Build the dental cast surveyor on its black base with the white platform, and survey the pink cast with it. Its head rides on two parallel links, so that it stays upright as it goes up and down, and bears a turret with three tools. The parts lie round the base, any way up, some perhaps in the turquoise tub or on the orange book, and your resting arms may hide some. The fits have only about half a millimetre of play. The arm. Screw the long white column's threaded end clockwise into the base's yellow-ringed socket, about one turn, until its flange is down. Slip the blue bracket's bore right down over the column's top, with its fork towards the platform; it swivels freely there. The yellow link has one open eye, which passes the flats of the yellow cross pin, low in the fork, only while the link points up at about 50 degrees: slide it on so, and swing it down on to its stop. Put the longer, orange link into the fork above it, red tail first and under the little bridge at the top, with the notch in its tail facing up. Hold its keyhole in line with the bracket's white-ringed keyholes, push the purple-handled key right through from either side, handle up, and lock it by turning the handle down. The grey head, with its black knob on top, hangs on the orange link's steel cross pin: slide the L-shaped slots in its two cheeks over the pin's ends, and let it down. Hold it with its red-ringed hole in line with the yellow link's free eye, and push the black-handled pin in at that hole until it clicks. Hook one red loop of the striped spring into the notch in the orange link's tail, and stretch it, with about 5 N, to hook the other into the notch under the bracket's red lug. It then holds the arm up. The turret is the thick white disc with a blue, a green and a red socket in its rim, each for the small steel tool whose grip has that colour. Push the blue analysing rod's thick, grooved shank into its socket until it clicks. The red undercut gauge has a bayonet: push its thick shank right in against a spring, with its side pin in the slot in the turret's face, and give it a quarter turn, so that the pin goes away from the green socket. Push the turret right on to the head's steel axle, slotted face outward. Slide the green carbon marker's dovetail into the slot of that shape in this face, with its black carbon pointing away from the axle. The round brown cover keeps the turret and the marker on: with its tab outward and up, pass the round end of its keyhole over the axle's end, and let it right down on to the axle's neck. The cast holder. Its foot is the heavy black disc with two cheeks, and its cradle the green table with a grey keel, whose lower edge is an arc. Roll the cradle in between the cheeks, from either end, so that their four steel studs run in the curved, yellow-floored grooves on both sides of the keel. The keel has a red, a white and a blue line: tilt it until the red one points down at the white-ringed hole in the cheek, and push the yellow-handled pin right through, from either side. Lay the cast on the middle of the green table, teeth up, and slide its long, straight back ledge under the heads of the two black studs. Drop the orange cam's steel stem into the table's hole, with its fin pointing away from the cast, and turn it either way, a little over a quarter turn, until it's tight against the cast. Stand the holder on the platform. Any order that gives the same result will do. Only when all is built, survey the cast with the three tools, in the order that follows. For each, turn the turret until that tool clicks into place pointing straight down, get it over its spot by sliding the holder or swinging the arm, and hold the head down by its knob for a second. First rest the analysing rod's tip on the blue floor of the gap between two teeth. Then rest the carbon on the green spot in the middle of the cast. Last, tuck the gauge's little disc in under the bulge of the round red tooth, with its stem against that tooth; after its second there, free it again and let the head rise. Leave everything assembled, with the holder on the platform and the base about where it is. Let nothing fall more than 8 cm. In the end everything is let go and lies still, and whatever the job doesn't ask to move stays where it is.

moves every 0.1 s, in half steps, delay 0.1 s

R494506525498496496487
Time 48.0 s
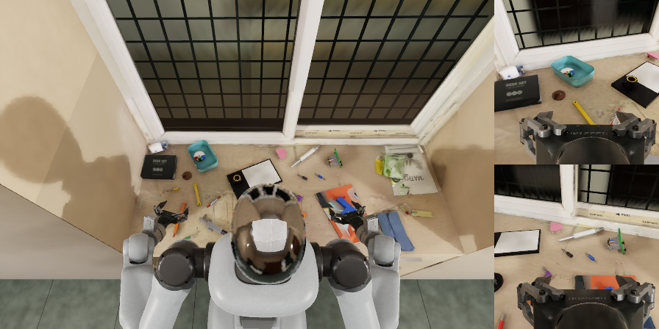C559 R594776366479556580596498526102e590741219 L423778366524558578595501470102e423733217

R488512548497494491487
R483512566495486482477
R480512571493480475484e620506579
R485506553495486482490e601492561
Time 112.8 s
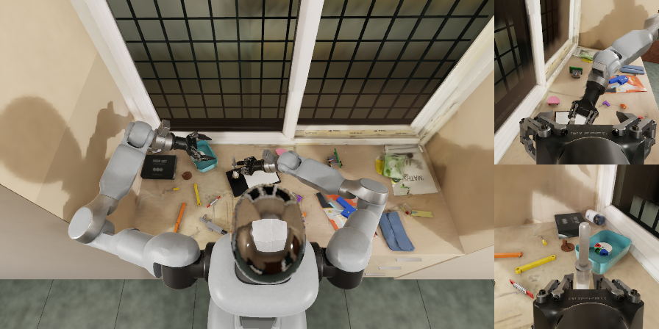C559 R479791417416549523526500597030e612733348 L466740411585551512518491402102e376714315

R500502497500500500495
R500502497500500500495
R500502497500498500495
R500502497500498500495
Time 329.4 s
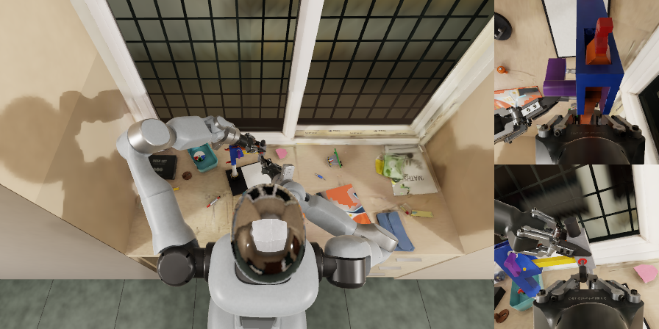C559 R515768418468547582592534517013e618756312 L520766426569570518478497598025e425654360

R498504503509504501490 L502500494
R499502502502500501490 L502500494
R499500502493498500490 L502500494
R500496503490496498490 L502500494
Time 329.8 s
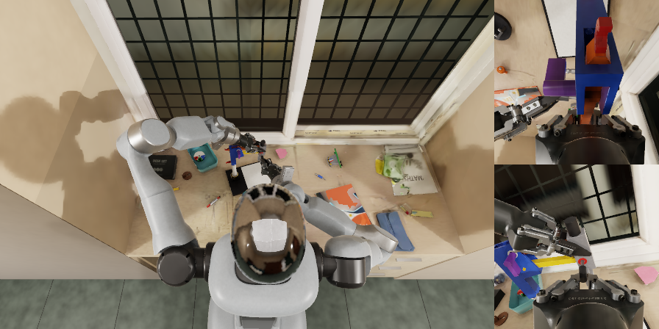C559 R515769418468546583592534517013e618756312 L520766426569570518478497598025e425653360

R500494503490496498490 L502500494
R500498503499500502490e494506498 L502500494
R499500504508504503490 L502500494
R499502502506504502490 L502500494
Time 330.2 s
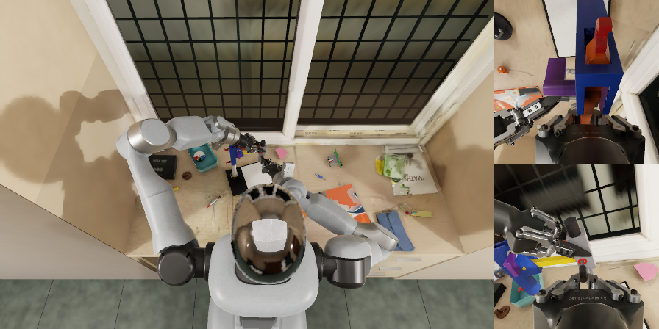C559 R515768419467549581592534517013e618756313 L520766425569570517478497598025e425653360

hold
hold
hold
R499498502
R499500504
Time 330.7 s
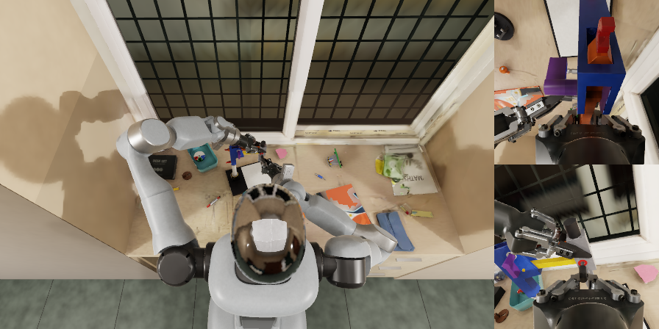C559 R515769419468547582592534517013e618757312 L520766425569570517479497598025e425653360

R498500506
R497500508
R497500508
R497500508
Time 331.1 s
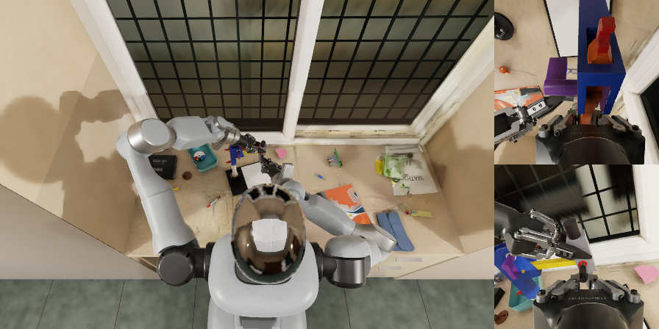C559 R515769419468547582593534517013e617757313 L520766425569570517479497598025e425653360

R497500508
R497500508
R499500509
R498500510
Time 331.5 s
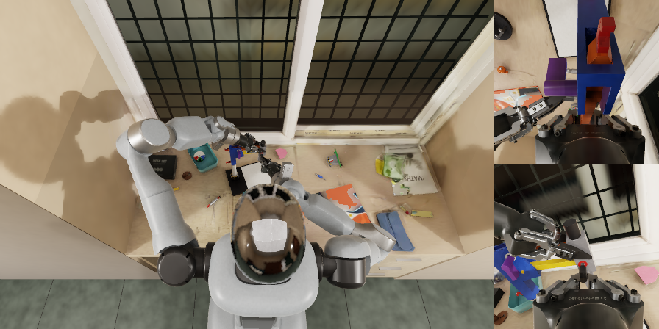C559 R514769420468547582593534517012e617757313 L520766426569570518478497598025e425653360

R498500510502498501490 L501500496
R498500510 L502500494
R499500512 L504502491
R499500512 L505502489
